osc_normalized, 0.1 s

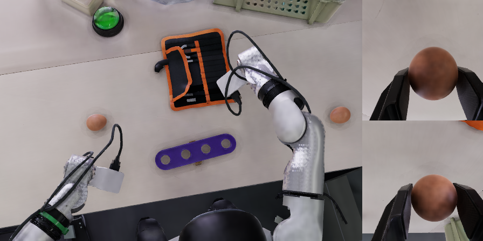R 402 -203 55, 16 -27 -95, 95 30 8, 43. L 228 263 54, 13 21 -97, -93 36 -4, 42. Camera 68 50 933, 28 -5 -96, -17 -99 0

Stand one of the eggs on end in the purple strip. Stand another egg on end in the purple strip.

[-0.052, 0.047, 0.011, 0.108, 0.027, -0.006, 0.12, 0.014, -0.078, 0.006, -0.113, 0.024, 0.017, 0.12]
